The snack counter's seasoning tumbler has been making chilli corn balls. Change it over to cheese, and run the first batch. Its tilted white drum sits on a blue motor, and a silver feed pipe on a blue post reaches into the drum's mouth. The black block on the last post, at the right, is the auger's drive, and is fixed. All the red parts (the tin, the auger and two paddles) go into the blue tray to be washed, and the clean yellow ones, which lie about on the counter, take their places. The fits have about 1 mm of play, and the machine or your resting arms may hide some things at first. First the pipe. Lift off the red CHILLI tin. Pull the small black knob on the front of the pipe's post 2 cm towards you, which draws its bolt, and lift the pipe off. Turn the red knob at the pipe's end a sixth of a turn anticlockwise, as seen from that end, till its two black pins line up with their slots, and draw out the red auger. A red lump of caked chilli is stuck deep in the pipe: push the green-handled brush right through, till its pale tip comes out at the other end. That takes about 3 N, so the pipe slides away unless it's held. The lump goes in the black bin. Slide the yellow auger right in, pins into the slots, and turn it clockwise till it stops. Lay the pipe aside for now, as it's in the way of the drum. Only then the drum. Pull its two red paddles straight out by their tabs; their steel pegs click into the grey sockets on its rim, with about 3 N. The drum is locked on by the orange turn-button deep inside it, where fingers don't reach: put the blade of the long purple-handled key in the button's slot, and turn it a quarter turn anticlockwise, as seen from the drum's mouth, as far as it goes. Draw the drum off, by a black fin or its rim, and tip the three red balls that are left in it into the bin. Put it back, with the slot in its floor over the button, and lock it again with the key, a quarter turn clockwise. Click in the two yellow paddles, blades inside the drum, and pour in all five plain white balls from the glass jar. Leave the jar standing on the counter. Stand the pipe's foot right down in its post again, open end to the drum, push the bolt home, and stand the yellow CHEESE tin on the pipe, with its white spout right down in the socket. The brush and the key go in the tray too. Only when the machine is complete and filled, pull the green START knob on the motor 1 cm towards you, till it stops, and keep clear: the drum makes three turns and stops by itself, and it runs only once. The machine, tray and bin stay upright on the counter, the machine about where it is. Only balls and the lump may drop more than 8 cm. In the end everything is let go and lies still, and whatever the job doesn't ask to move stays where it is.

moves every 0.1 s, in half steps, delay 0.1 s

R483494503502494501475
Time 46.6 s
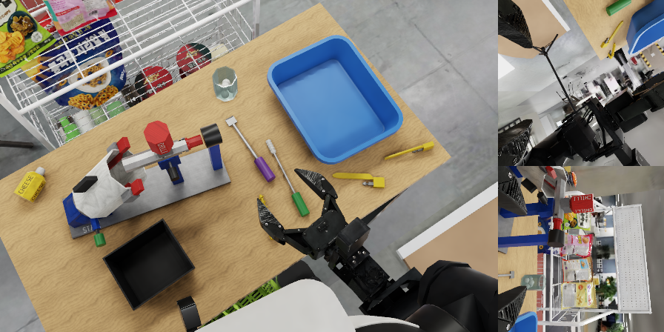C570 R510717324437510577577504563093e602687211 L526738262589513544532414461092e478707158

R465488509502490501475
R443480516504484502480e531538573
R424472519505478504492e537546599
R403462521507470503500
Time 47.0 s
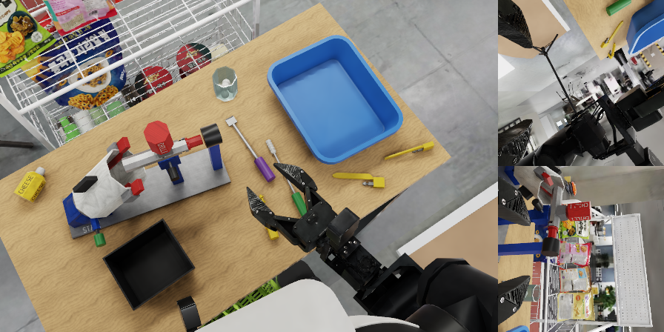C570 R502715326430509571572504570068e604691219 L526738262589513544532414461092e478707158

R393458525507466503500
R394454527507468505500e486554630
R398456527507470505500e482544634
R412468520507474503500
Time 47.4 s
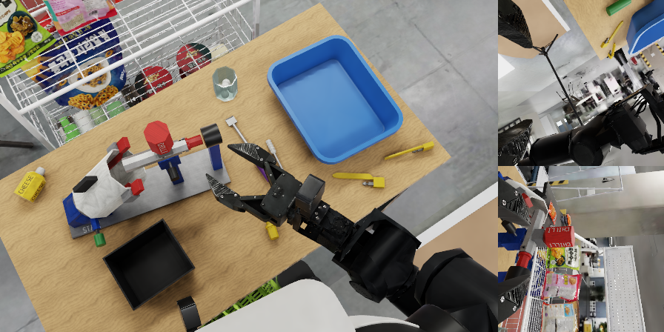C570 R481707331416504553553503584068e603702241 L526738262589513544532414461092e478707158

R428478519505480502500
R450492515504486502500
R466494513504490502500e488504552
R484500506e501500533
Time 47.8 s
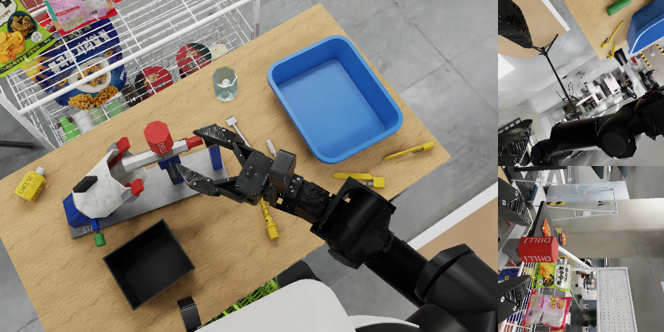C570 R467703335409500541541501591068e597707256 L526738262589513544532414461092e478707158

R495500502
hold
hold
hold
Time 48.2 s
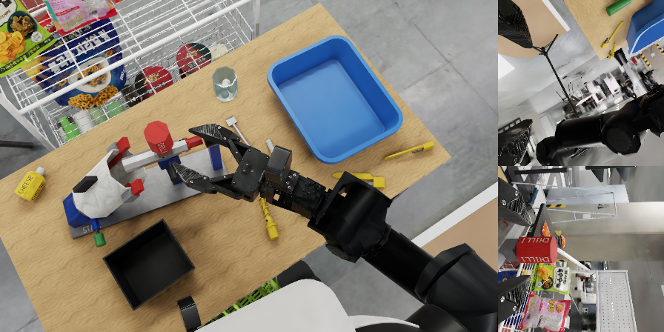C570 R466703335409500540540500591068e596707260 L526738262589513544532414461092e478707158

hold
R484500506
R468500512
R457498518
R452500520
R461500518e475504537
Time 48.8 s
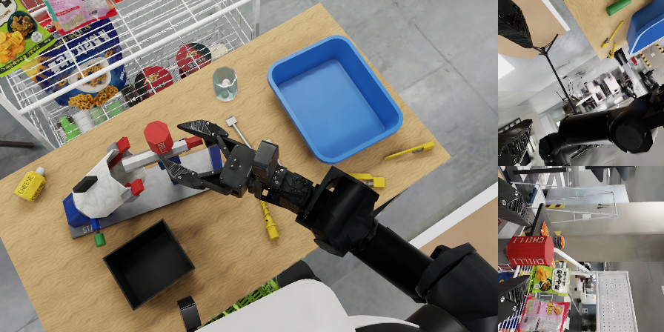C570 R460702338408500540540500592068e591709263 L526738262589513544532414461092e478707158

R472502514e486500536
R486502507501500498460
R496500500500500500460
R500502500500500500460
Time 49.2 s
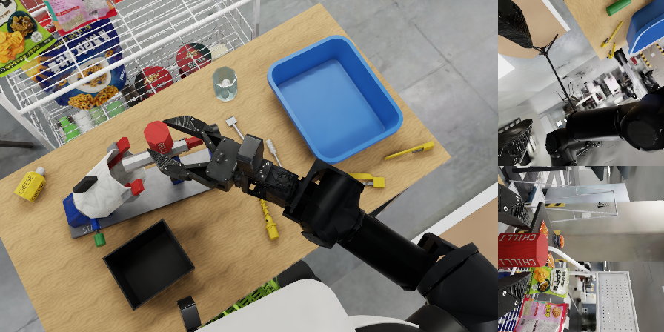C570 R455702340409500541541500591051e588709268 L526738262589513544532414461092e478707158

R500500500500500500460
R501500498500500500460
R501500498500500500460
R501502498
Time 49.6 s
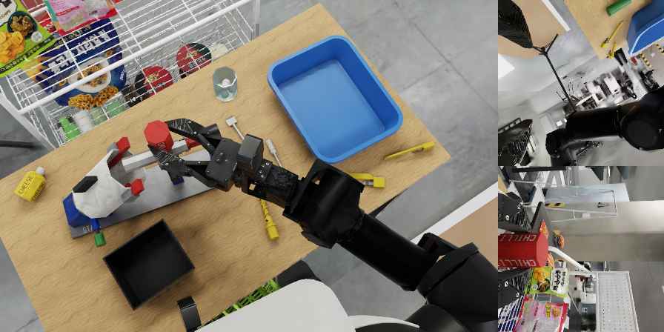C570 R455702340409500541541500591044e588709268 L526738262589513544532414461092e478707158

R500502500
R500500500
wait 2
R500480500
R500460500
R507444505502500496490
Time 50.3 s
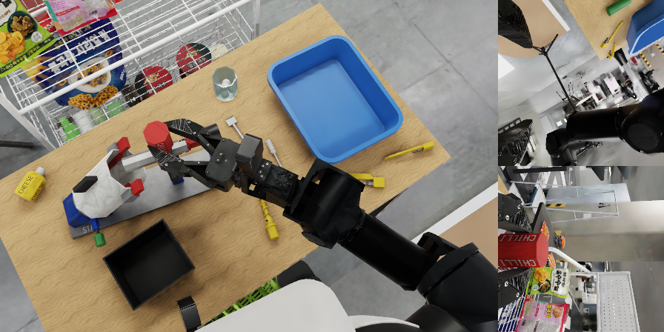C570 R455701340409501540540500591044e588709269 L526738262589513544532414461092e478707158

R513446510500500489490
R537460525502500481490
R555472538502498475490
R580492555503498464490
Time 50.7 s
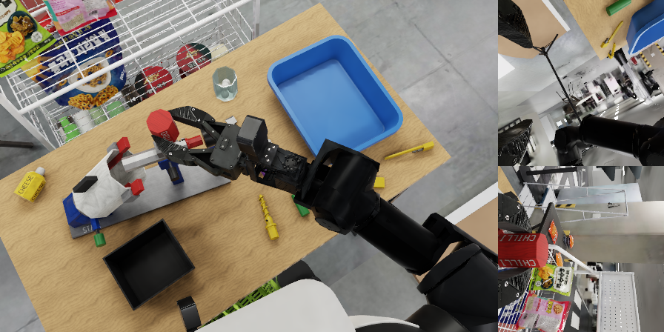C570 R460694342409512539539497592044e590706276 L526738262589513544532414461092e478707158

R596502565503498458490
R605516573502496455490
R605528573501494452490
R608542576500494450490
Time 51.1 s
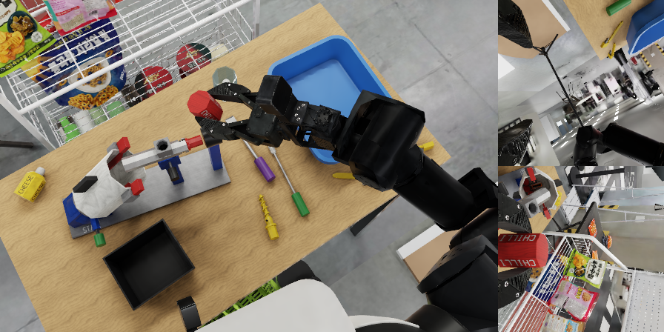C570 R479699354416541535532485594044e600695291 L526738262589513544532414461092e478707158

R605548573500492452490
R604556572498490451490
R603564570496490450490
R601568569495488452490
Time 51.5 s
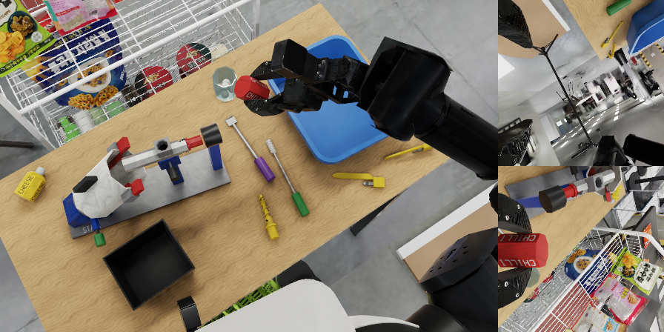C570 R501710368434569528517478596044e609675306 L526738262589513544532414461092e478707158

R599572563492486453490
R599576563492486455490
R596576565493486457490
R597580563490488458490
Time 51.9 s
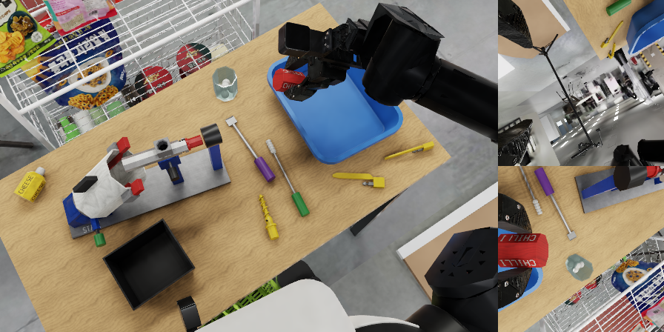C570 R524727382461591516496481598044e607662315 L526738262589513544532414461092e478707158

R594580559489488460490
R589584557489486465490
R589586557489486465490
R577580547490490469490
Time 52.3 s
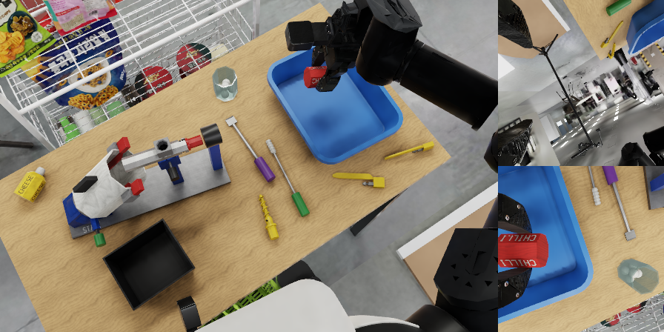C570 R540742393483598507483490598044e599662320 L526738262589513544532414461092e478707158

R562570538490492474490
R540564524492496483490
R519560511495500491490
R511550505
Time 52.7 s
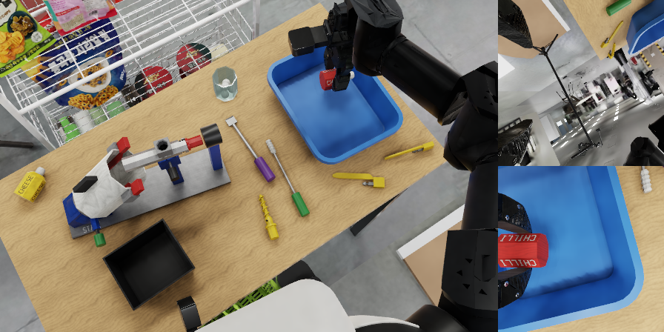C570 R550757399498600501476499597044e585666323 L526738262589513544532414461092e478707158

R504540502
R504520502
R500506500
hold
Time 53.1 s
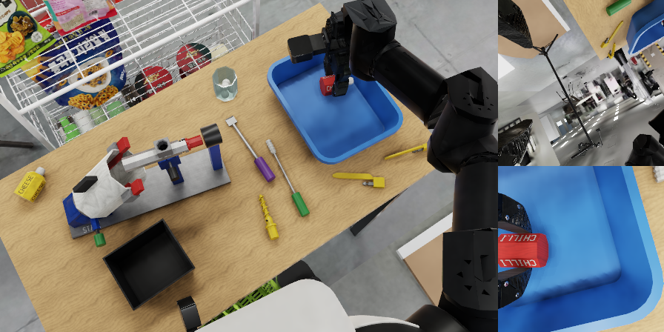C570 R551763399500600500477500597044e580669324 L526738262589513544532414461092e478707158

hold
hold
R498500499500498500514 L483498499511502509460
R500500500500498500512 L465496500521504518460
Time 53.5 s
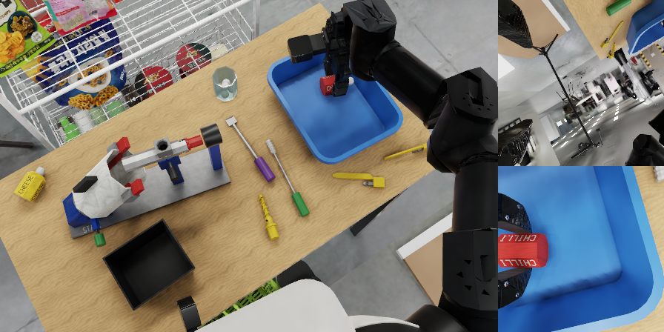C570 R551763399500600500476500597044e581668324 L524738262589514544534416458087e475706157

R500482500500500500510 L440494497535510531460
R502464501 L424492499544514539468
R501462503 L410492500553520548482
R499466502 L404490504561524551491
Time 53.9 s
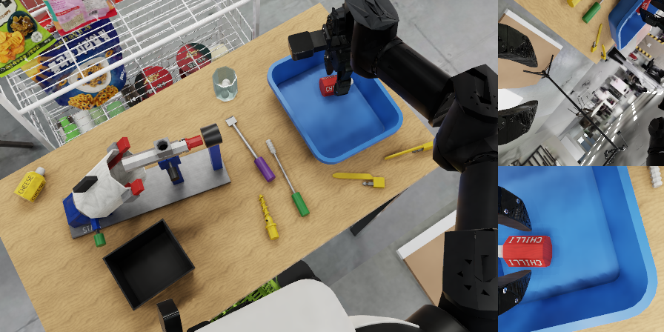C570 R551758399500600500476500597054e583667324 L510736262588524541547445431040e462704155

R500482500 L407490513562526554500
R499492502 L411490522560528553500
L426486539561528551500
L434484554561526551500
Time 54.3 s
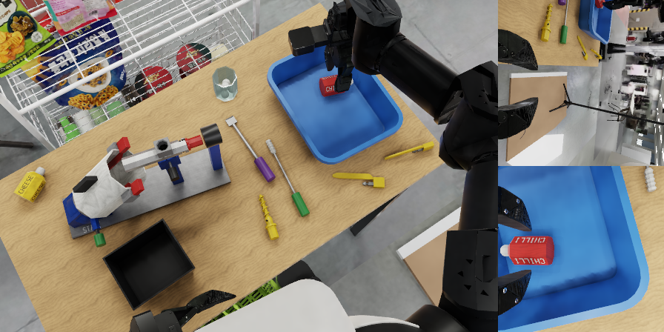C570 R551756399499600500476500597054e584666324 L494734266584537539543495410038e448700156

L455482563560526553500
L467482570559522555500
L479480572557520554500
L482480571554520555500
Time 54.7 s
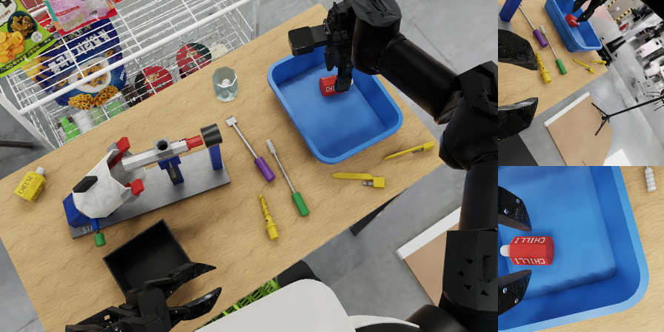C570 R551756399500600500476500597054e584666324 L485730279574551544518548414038e440701165

L484478571551518558500
L485478572548516560500
L487476569544516563500
L486476566540516564500
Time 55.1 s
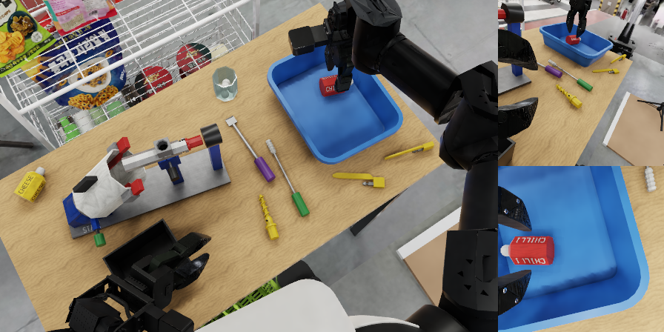C570 R551755399500600500476500597054e584666324 L480726296551563558474576440038e435701177

L483474563534516566500
L481476564529516568500
L478478560523514571500
L474480559519512572500
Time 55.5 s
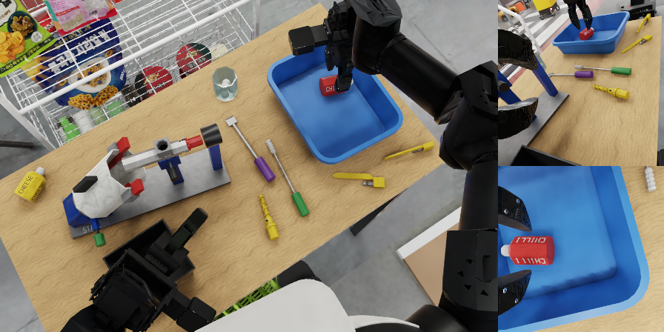C570 R551755399500600500476500597054e584666324 L475723307527569567437566458038e432701188

L474480554510512570500
L468486552504508570500
L469492545498504563500
L474500539493500556500
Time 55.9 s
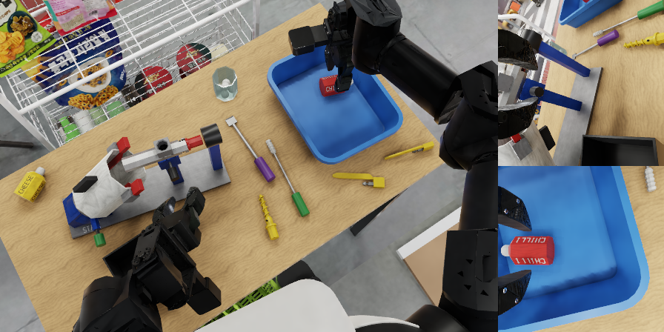C570 R551755399500600500476500597054e584666324 L467721318494571570410527465038e430698204

L485502528493500541500
L496504520495498526500
L496504509497498512500
L504502502
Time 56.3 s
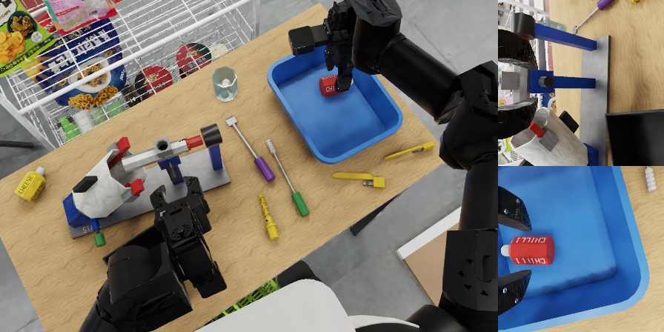C570 R551755399500600500476500597054e584666324 L464721323475570566407501463038e432696216

hold
hold
L498514510
L494526519
L491534525
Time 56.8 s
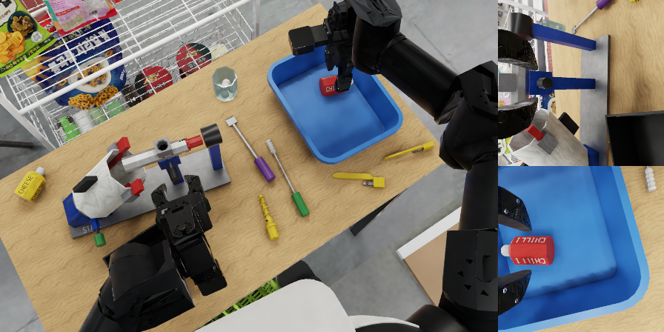C570 R551755399500600500476500597054e584666324 L463724324475570566407501464038e432696217

L491534529499502502500
L493526525
L494518519
L498510510500500500462
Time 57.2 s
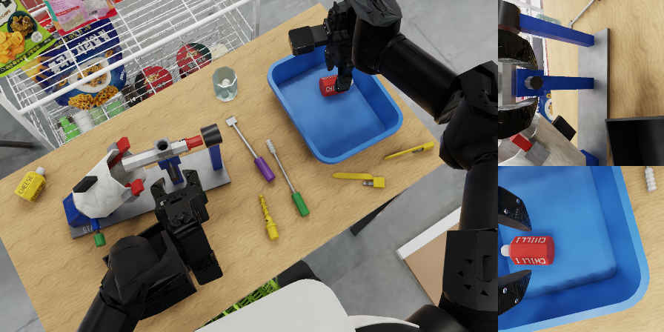C570 R551755399500600500476500597054e584666324 L462730329475570566406500465038e433696219

L499504502500498500462
L502500501500500500472
L500500500500500500483
L500500500500500500483
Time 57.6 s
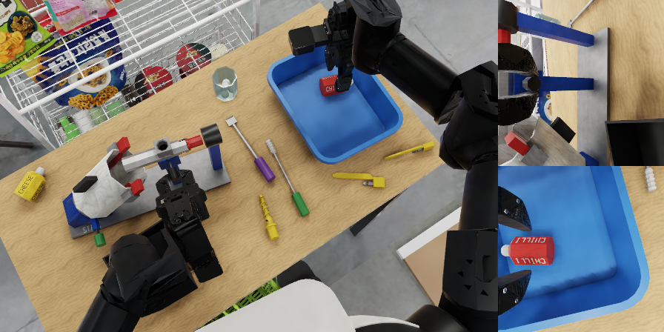C570 R551755399500600500476500597054e584666324 L462730330475570566407500464018e433696218

L500500500500500500483
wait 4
L502500490
L507500479
L510500474
L509500475
L504500486
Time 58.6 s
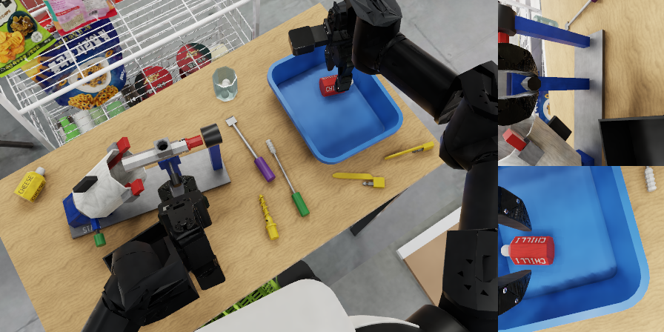C570 R551755399500600500476500597054e584666324 L463730325475570566407500465018e433697217

L502500495
hold
hold
L501500498500500500518
L501500498500500500518
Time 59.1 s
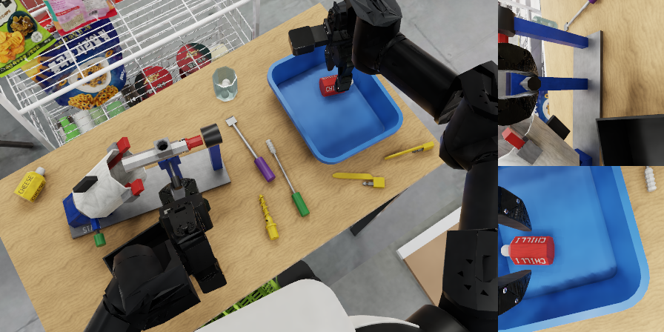C570 R551755399500600500476500597054e584666324 L463730325475570566407500464019e433697216

L501500498500500500515
L499500497500500500506
hold
hold
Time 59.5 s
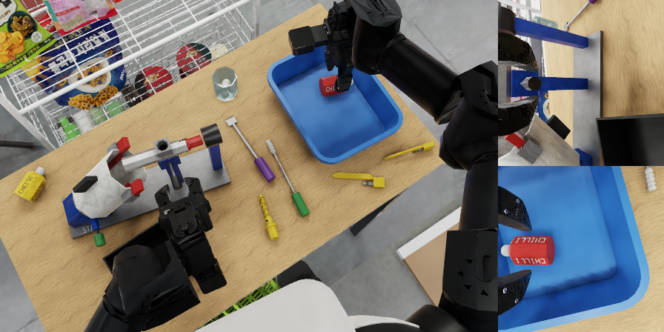C570 R551755399500600500476500597054e584666324 L463730325475570566407500465034e433697215

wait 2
L506486485
L513470471
L500448471502516514510
L485434476505532528510
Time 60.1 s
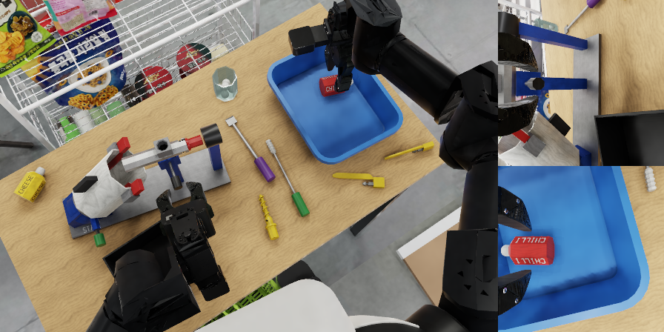C570 R551755399500600500476500597054e584666324 L465725320476570567405496469036e429694215

L468416488511540544508
L466408498513546554500
L466412507514542557500
L471418511514538557500
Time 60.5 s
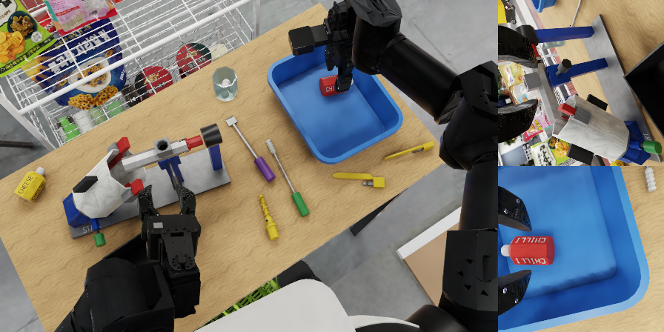C570 R551755399500600500476500597054e584666324 L458708318476555580407463497043e419684215

L483442514512528547500
L486458518509520539500
L492494514508516536500
L492516514510514537500
